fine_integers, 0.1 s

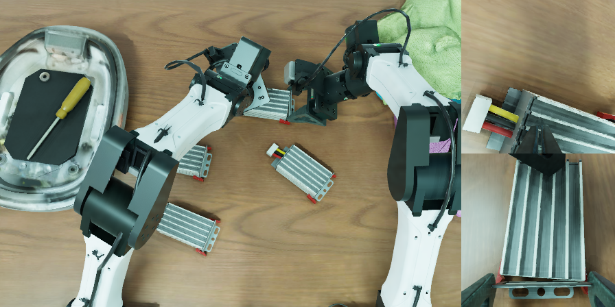R 449 -111 32, 5 69 -72, 100 -8 -2, 64. L 464 -15 46, 46 -21 -86, 23 -91 34, 3. Camera 30 27 906, 33 -1 -94, 0 -100 1
44919,-11131,3187,-18543,-16963,-7327,6385,46383,-1493,4563,27436,4438,6316,299

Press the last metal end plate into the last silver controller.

44917,-11915,3334,-18585,-16936,-7327,4992,46006,-1794,3874,27468,4372,5915,364
